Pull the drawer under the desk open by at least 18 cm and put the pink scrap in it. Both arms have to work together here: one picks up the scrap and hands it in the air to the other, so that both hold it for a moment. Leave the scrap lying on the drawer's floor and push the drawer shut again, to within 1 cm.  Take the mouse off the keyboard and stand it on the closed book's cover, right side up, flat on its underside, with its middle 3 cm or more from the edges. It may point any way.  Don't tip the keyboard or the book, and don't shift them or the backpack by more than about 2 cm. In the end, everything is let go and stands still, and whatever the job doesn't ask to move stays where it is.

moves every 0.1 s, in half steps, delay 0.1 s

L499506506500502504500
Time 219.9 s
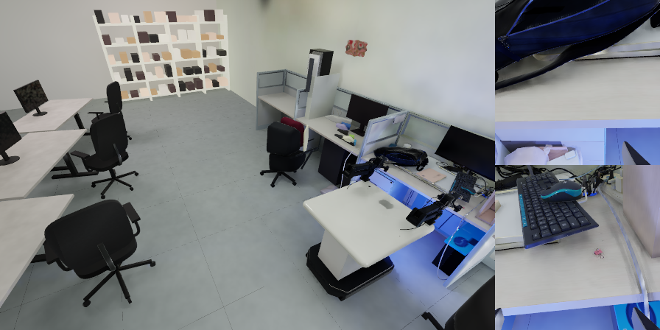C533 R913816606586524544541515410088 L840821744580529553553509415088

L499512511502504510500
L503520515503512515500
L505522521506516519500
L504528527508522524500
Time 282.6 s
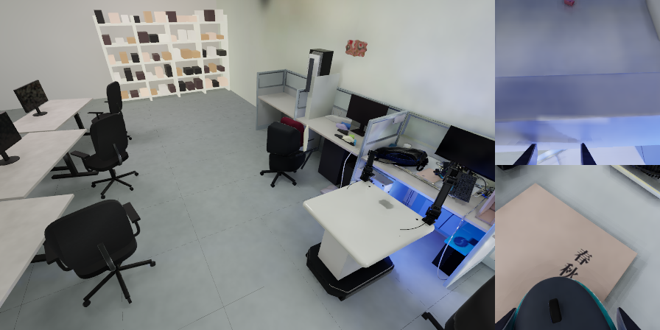C533 R956818705539563567590490457068 L849906781571562533544498410032

R480500548502506501490 L567488536512500481500
R482508545501508503490 L572488539513498479500
R484512537501508503490 L563490534512498481500
R485516530 L563488534511498483500
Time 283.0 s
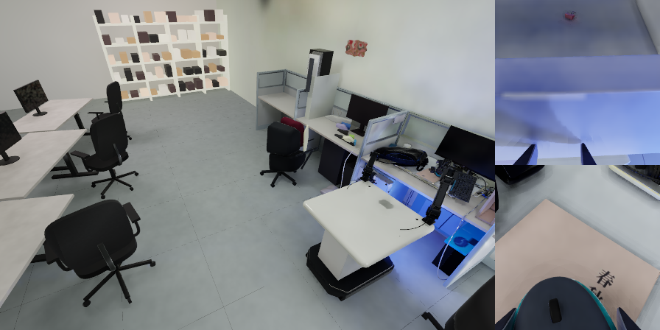C533 R952819713542564565588490453068 L861906787577553536543498410032

R492516525504502502490 L558488532510500485500
R496514521 L554490530509498487500
R496508521504502500490 L544490524508498488500
R496506521 L537490521506498492500
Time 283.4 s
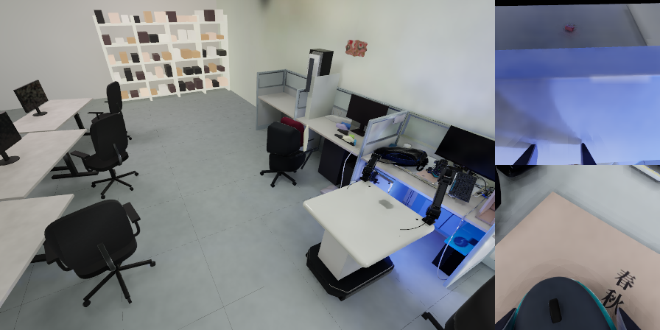C533 R951823715543565563587490451068 L870906792580547537543498410032

R499510520 L529490517504498496500
R501512516 L528490516
R502510514 L524490514
R500504513 L521490513
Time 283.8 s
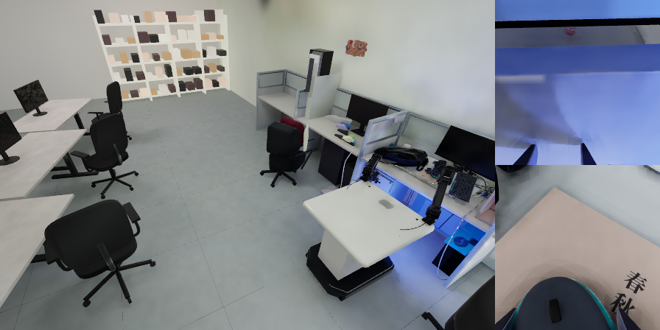C533 R951826717543564563586490451068 L874907794580546538543498410032

R498504513 L521490513
R498506513 L521490513504498496500
R498508513 L522488514505498494500
R497508510 L518488514505500494500
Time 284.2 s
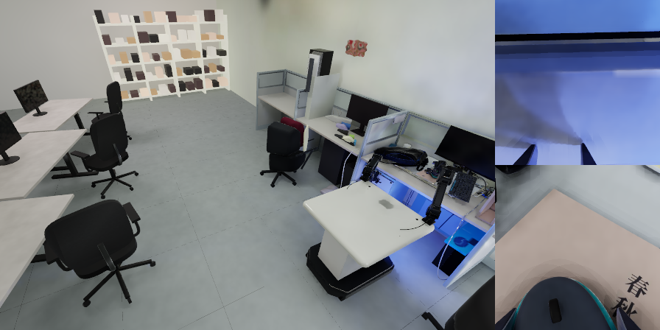C533 R951827718544564564586490451068 L876907795580546538544498410032

R495504509 L512488511505500494500
R495504509 L510488507504500496500
R496504507 L508488506504498496500
R495504509 L508488506504498496500
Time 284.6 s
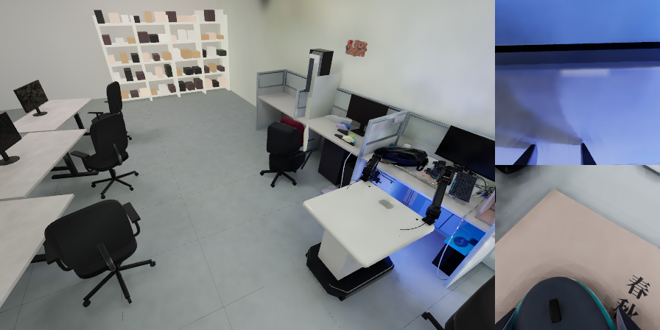C533 R952827718544563564586490451068 L877907795581545538543498410032

R495504509 L508488506504498496500
R496504507 L507488508504498496500
R495504509 L507488508504498496500
R495504509 L507488508504500496500
R496504507 L507488508506500496500
R495504509 L508488506506500496500
R495504509 L508488506504500496500
R496504507 L507488508504498496500
R495504509 L508488506504500496500
R496504507 L507488508506500496500
R496504507 L507488508506500496500
R495504509 L507488508504500496500
R495504509 L508488506504500496500
R496504507 L508488506504500496500
R496504507 L508488506504500496500
R496504507 L508488506506500496500
R495504509 L506488505506500496500
R495504509 L505488507
R495504509 L505488507
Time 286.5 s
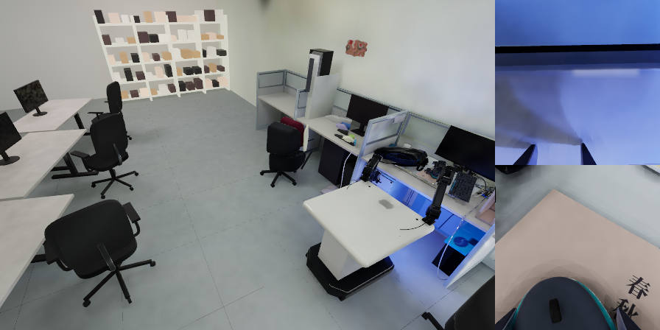C533 R952827718544563564586490451068 L877907795581545538544497410032

R496504507 L506488505
R495504509 L506490505
R495504506 L505490507
R495504506 L505488507
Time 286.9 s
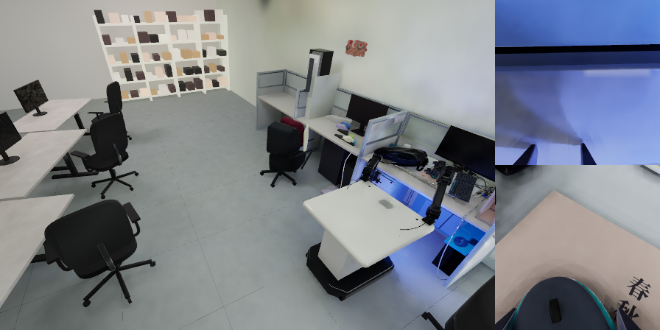C533 R952827718544563564586490450068 L877907795581545538544498410032

R495508506 L510490507
R496512504 L512490508
R496512504 L512490508
R496512504 L513490509
R494512504499498502514 L500488504503498499500
R494512504 L490488497502500501500
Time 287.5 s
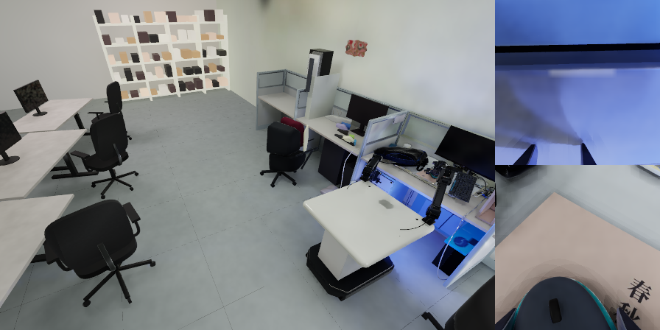C533 R952827718544562564586490450071 L877907795581545538544498410032

R495512502499498502516 L468488488500500504500
R496508503499500502508 L446498477498500508500
R498504504 L435498474497498510500
R498504504 L434496471497500510500
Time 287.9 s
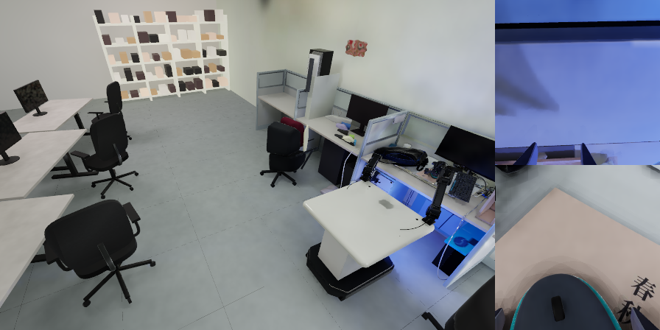C533 R951828718544563564586490450087 L868905791579548538544498410032

R496502503 L446494477498500508500
R492490498 L446490475495500509500
R490476493 L439484469495502511500
R490472493 L447484476498502508500
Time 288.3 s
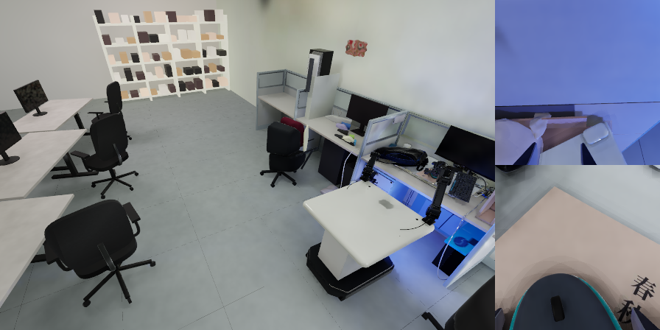C533 R951827718544564563586490450087 L857903786576554536544498410032

R488450487 L444474474497502510500
R481438479 L435462465495502511500
R477432466 L436460467495502511500
R474436458504502500500 L444466469495502511500
